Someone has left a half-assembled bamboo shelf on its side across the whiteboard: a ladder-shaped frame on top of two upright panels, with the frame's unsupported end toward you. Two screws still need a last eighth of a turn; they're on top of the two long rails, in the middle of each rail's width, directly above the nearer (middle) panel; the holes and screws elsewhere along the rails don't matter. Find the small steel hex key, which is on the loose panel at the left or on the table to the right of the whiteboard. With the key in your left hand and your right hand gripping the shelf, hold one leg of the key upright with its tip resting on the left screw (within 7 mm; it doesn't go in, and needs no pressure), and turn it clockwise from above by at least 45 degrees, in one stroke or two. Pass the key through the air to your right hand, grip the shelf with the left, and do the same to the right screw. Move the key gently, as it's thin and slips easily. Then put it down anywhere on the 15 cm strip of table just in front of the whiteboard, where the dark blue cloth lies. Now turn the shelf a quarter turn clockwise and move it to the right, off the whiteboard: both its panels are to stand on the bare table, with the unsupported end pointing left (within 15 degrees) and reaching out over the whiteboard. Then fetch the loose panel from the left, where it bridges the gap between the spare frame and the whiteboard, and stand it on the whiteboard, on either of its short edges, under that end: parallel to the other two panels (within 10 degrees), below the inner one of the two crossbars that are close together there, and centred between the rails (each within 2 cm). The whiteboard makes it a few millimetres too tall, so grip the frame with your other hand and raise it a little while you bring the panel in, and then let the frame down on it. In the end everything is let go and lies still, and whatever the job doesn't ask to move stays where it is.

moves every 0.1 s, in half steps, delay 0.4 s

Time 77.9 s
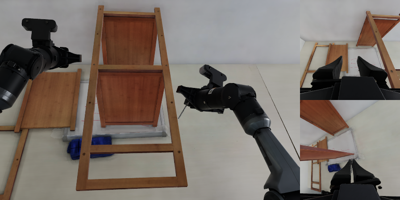C553 R543659365465581547588545487004 L442630380498568573600500503042

R482568487487500518498 L450566475487496496500
R480568485486502516498 L450566473487496496500
R478568485488502516498 L450566473487496496500
R475568483486502516498 L449566471487496496500
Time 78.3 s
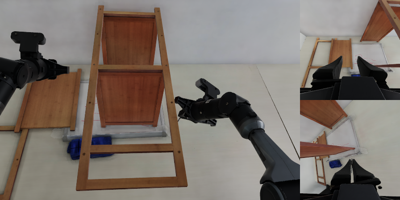C553 R540672361456582537583553483004 L433639375497573569600501503042

R473568484486502514498 L451568471487496494500
R473566482486502514498 L451566471487496494500
R475566483488504512498 L449568469487496494500
R476562485490502512498 L451566469487496496500
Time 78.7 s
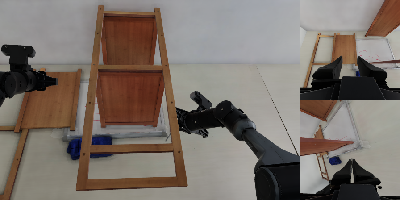C553 R537683357449581528579557477004 L425647371497576565600502503042

R480554489491502509498 L455560472489494496500
R487534496495502507498 L471544480491494495500
R492528497 L486526488495496493500
R494528499500502502498 L495516495497496492500
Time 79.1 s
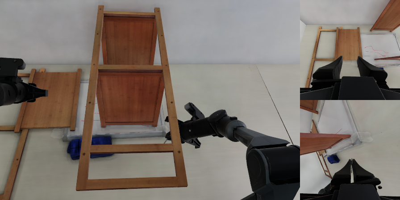C553 R532697353443580519574560469004 L415658366496580560600502503042

R496530499500502502498 L499512496497496492500
R496526499 L501512496495496493500
R498520500 L501512496495494493500
R500518502 L501512496495494493500
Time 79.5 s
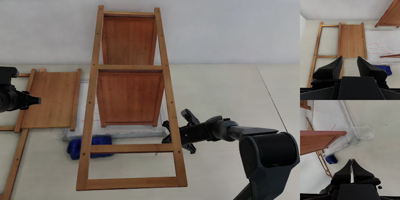C553 R530704351440579515571561466004 L410663363496581558600503504042

R502516502 L501512496495496495500
R502516502 L501510496495496495500
R502516502 L501510496
R502512502 L502508498
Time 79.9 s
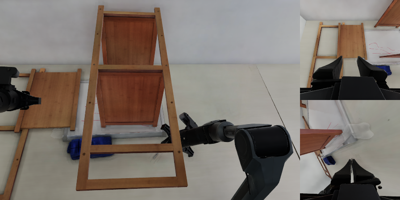C553 R529709351439578515571561465004 L411663363496581559600502503042

R502506502 L500506498
L500506500
hold
hold
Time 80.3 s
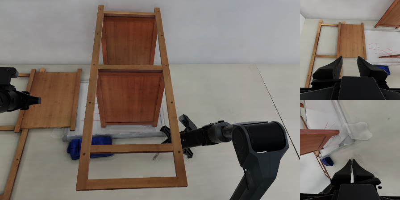C553 R529712351439578515571562465004 L411664363497581558600500505042

hold
hold
hold
hold
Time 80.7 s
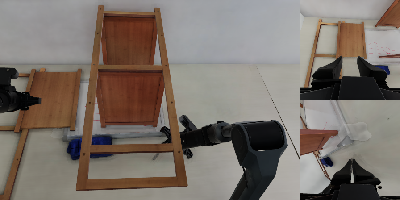C553 R529713351440578515571562465004 L411664363497582557600500505042

hold
hold
hold
hold
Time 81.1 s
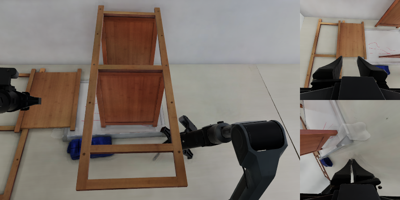C553 R529713351440578516571561465004 L411664363497582557600500505042

hold
hold
R500500500498500500514
R500500500498500500514
R500500500498500500509
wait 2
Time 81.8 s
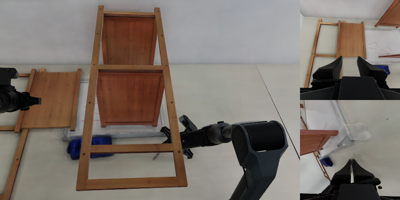C553 R529713351440578516571562465005 L411665363497582557600500505042

hold
hold
R500496502
R510488499
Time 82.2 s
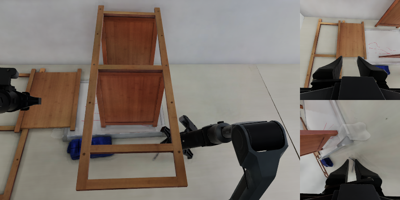C553 R529713351440578516570561464016 L411665363497582557600500505042

R518480495
R530464498504500499500
R540450498
R542430510511500494500
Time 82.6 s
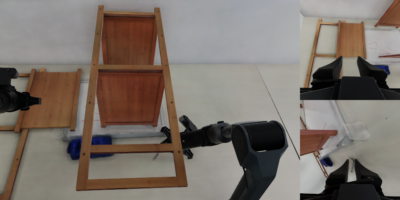C553 R529713351440579515571561464016 L411665363497582557600500505042

R540416522517500489500
R533398544524498486500
R529388556528498484500
R527380563530500481500
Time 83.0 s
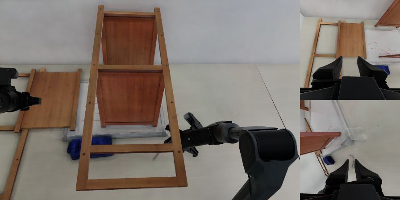C553 R534706351440578517571562467016 L411665363497582557600500505042

R528378565531500479500
R525378561531500479500
R521376560531500477500
R515376558531500477500
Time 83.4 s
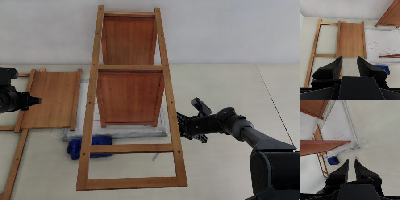C553 R539689358446579527576560477016 L411665363497582557600500505042

R509374559533500475500
R503372560534500473500
R496372557534498473500
R486374557534500471500
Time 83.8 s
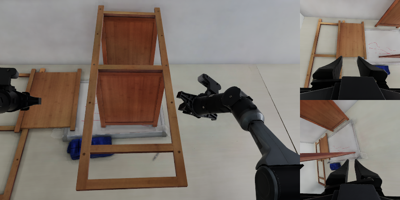C553 R543669369455579541583554488016 L411665363497582557600500505042

R479382560534500471500
R467396562534502471500
R459404563536502470500
R443420563536504468500
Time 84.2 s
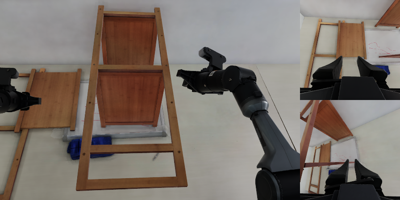C553 R543647379466576556591542499016 L411665363497582557600500505042

R431434565536504468500
R437460554528504474500
R453482539519502481500
R466494527512500486500
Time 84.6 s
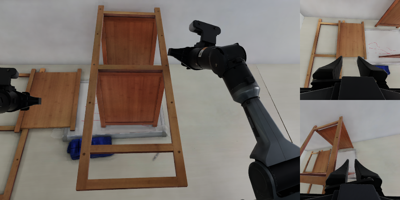C553 R538630388477569569596528505016 L411665363497582557600500505042

R473496522510500488500
R474496518509500491500
R478496515507500493500
R480498513507500495500
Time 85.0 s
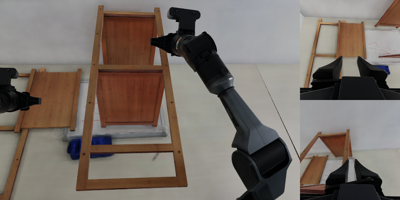C553 R527622397488559580599510507016 L411665363497582557600500505042

R480498513507500495500
R478498513507500495500
R482496513505498495500
R487498508
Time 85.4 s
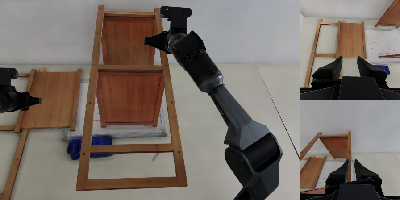C553 R524622399492557582600504507016 L411665363497582557600500505042

R493500505
R493500505
R493500505
R493500505
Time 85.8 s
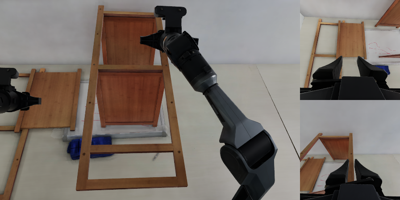C553 R522621400493555584600502507016 L411665363497582557600500505042

R494502503
R496500503
hold
hold
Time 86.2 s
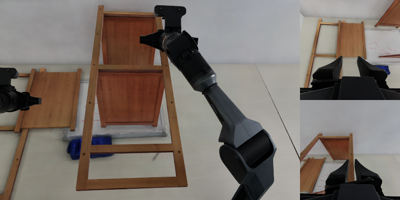C553 R521621401493554584600501507016 L411665363497582557600500505042

hold
hold
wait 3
R500504500500500500527
R500506502498500500526
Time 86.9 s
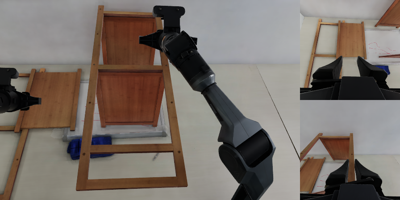C553 R521621401493554584600501508016 L411665363497582557600500505042

R501520504492500501514
R501530508488502500500
R499528506490502499500
R505530503490502499500
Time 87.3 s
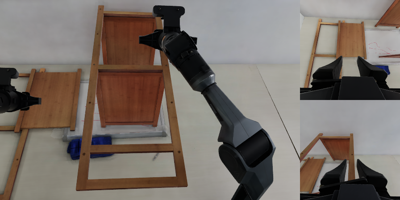C553 R521621401493554584600501508034 L411665363497582557600500505042

R508528501492502501500
R508528501492502501500
R508526501492502501500
R506522499494502503500
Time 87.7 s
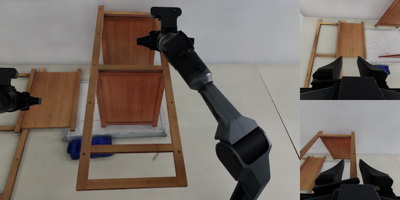C553 R519624402492556582600500509042 L411665363497582557600500505042

R506524499
R506528499
R508522499
R508510499
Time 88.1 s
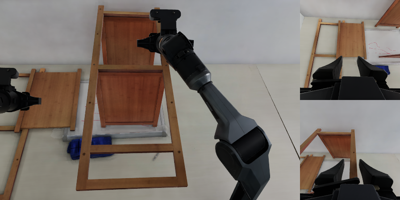C553 R520627402493558581600500509042 L411665363497582557600500505042

R510500499
R512496498
R512498498
R512498498
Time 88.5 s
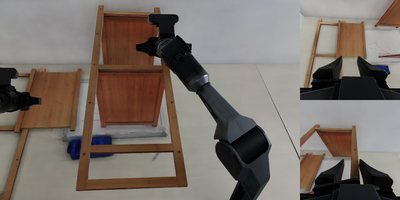C553 R519631402492560580600500510042 L411665363497582557600500505042

R510496499
R506496499
R504498499
hold
hold
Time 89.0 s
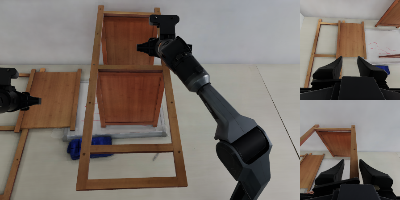C553 R520631402493560580600500509042 L411665363497582557600500505042

hold
hold
R500502498500500500460
R500502498500500500460
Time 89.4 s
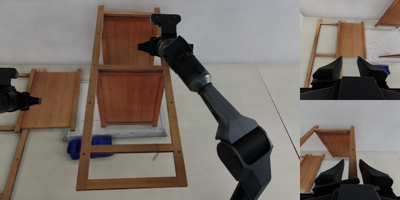C553 R520630402493559580600501508042 L411665363497582557600500505042

R500502500500500500474
R498500500500500500480
R498500500500500500480
R498500500500500500480
hold
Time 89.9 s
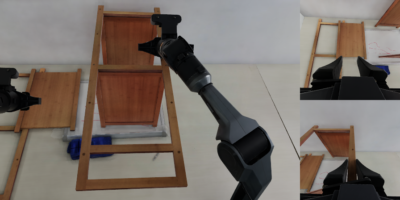C553 R521631402493559580600501508021 L411665363497582557600500505042

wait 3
R498484500
R500466498
R506454497
R512442496502502502490
R531442493505508503490
R551444492507514505490
R573452491509522509490
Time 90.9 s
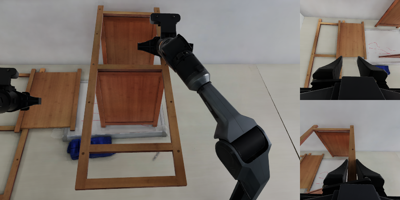C553 R520630403494561579600499508021 L411665363497582557600500505042

R593454486509526509490
R577454487511522508490
R580454482511522506490
R582456478513524506490
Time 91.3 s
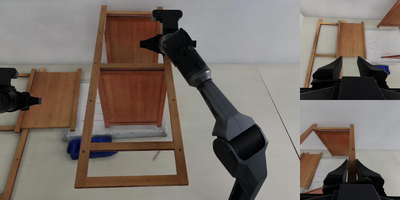C553 R524628402498564577600497505021 L411665363497582557600500505042

R566456480513520508490
R574456479513522508490
R581456476515524508490
R568456480515520508490
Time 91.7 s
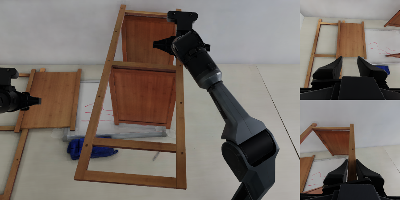C553 R535628400508564576600496493021 L411665363497582557600500505042

R574454479515522506490
R582454480515524506490
R566454484515518506490
R574454483515522504490
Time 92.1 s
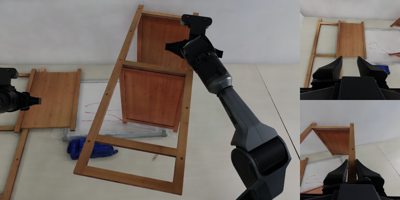C553 R546629396516564575598496482021 L411665363497582557600500505042

R582454482517524504490
R568456484517520504490
R577456485517524504490
R583456486516526502490
